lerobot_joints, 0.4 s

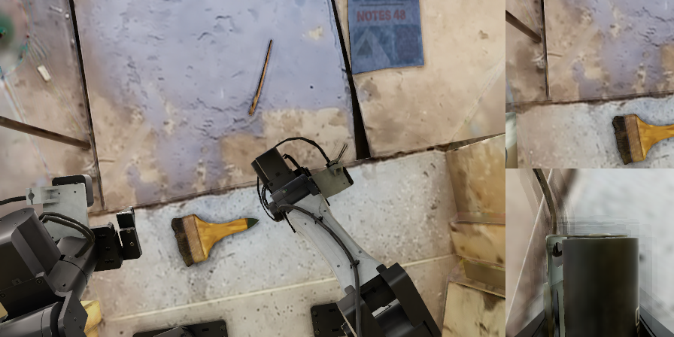R joints 24 101 55 -46 20 93, 276 -130 15, 11 -33 -94, -93 -37 2, 44. L joints 12 76 99 -84 7 12, 272 229 320, 50 -1 -87, -2 -100 0, 98. Camera 244 -6 963, 10 -1 -99, -15 -99 -1
{"right_j1.pos": 24.3, "right_j2.pos": 101.0, "right_j3.pos": 54.9, "right_j4.pos": -45.8, "right_j5.pos": 20.1, "right_j6.pos": 92.5, "right_grip.pos": 45, "left_j1.pos": 12.0, "left_j2.pos": 75.9, "left_j3.pos": 99.4, "left_j4.pos": -84.3, "left_j5.pos": 6.7, "left_j6.pos": 11.6, "left_grip.pos": 100}

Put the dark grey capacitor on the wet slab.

{"right_j1.pos": 24.4, "right_j2.pos": 99.9, "right_j3.pos": 55.1, "right_j4.pos": -46.2, "right_j5.pos": 20.0, "right_j6.pos": 92.2, "right_grip.pos": 0, "left_j1.pos": 12.0, "left_j2.pos": 75.9, "left_j3.pos": 99.4, "left_j4.pos": -84.3, "left_j5.pos": 6.7, "left_j6.pos": 11.6, "left_grip.pos": 100}
